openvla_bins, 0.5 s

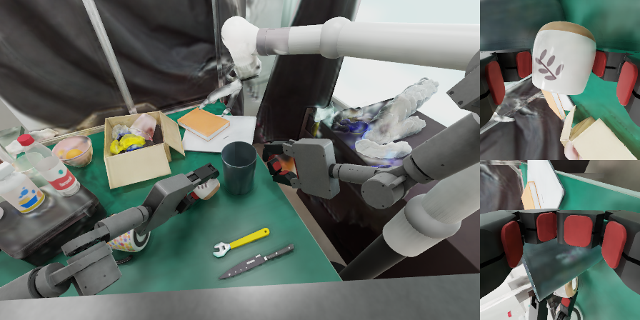R 99 1 886, -58 -10 81, 27 92 30, 0. L -126 87 845, 40 -15 90, -60 70 38, 79. Base. Head -3 48. Camera 766, 0 -67 -74

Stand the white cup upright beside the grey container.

128 128 128 128 128 128 0 127 134 125 184 99 165 159 128 128 128 128 128
